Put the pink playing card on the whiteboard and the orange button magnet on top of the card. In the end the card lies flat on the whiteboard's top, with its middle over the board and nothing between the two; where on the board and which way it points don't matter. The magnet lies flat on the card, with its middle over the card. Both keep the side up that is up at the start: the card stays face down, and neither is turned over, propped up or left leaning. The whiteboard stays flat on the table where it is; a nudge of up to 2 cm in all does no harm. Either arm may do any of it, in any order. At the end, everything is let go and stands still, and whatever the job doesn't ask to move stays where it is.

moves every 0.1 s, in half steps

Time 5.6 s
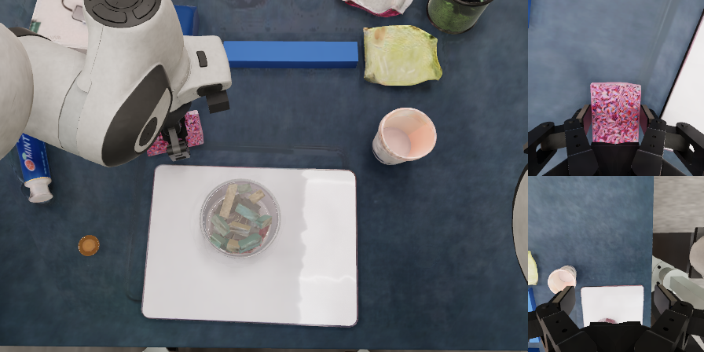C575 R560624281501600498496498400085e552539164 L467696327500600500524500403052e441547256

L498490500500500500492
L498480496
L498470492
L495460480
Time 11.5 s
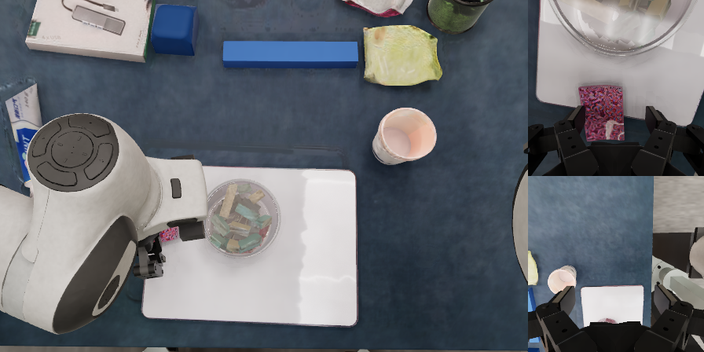C575 R560624281501600498496498400085e552539164 L462689288500600500515500401068e438534229

L491500516
L495500512
L496500508
L494502508500498500500
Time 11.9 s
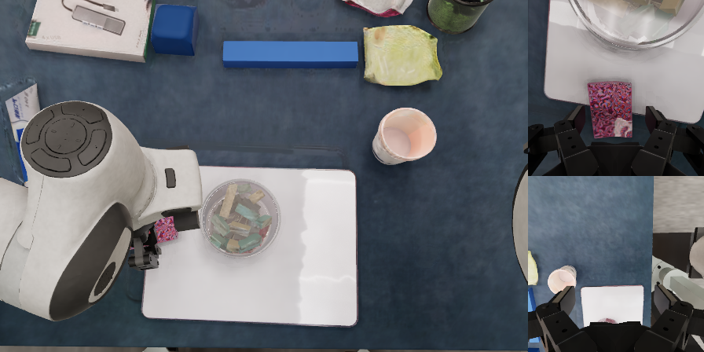C575 R560624281501600498496498400085e552539164 L460689290500600500515500401068e438534230

L495500510
L495500512500496500500
L498500506
hold
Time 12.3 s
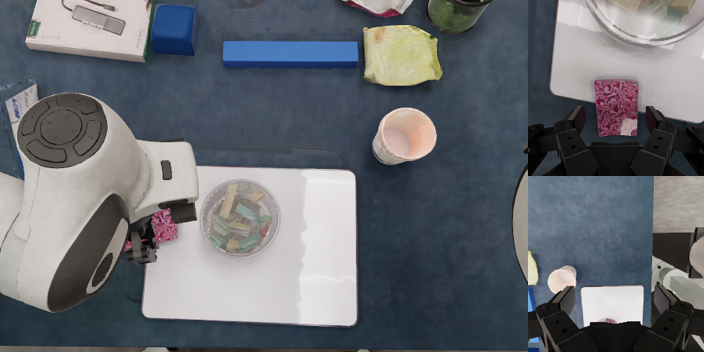C575 R560624281501600498496498400085e552539164 L459689292500600500517500401068e437534231

hold
hold
L502506498
L502512498
L502514500500498500500
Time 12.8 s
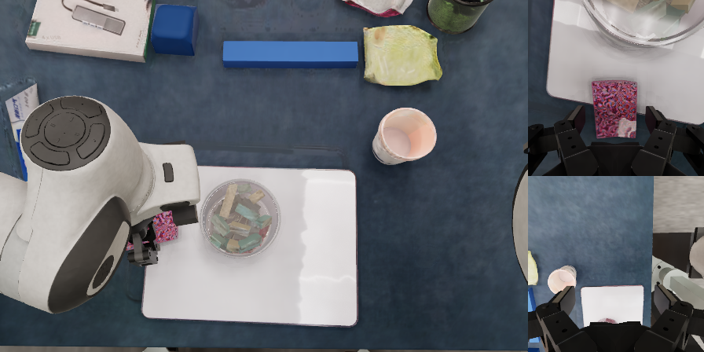C575 R560624281501600498496498400085e552539164 L460690291500600499517499402068e437535232

L502514502502496500500
L502514502
L502514498500498500500
L500514500
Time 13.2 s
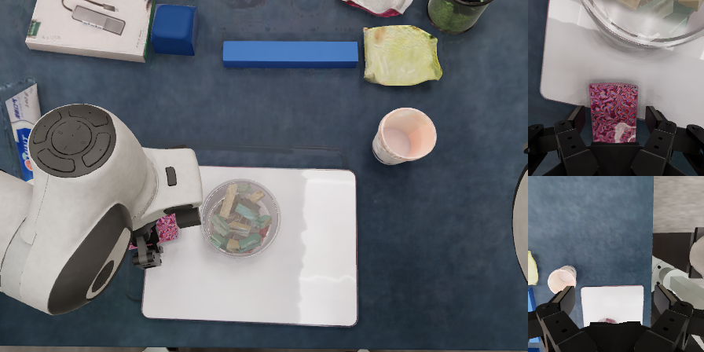C575 R560624281501600498496498400085e552539164 L460693291500600499519499402068e438536236

L500512504
L500512502
L500514500
L500512502
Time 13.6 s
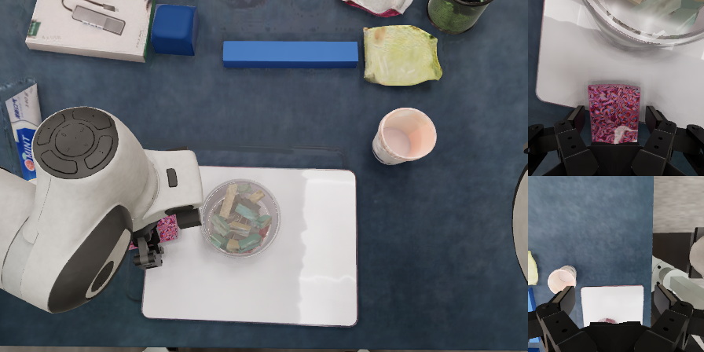C575 R560624281501600498496498400085e552539164 L460696291500600499519499402068e438537239

L502512502
L502516500
L500500500
hold
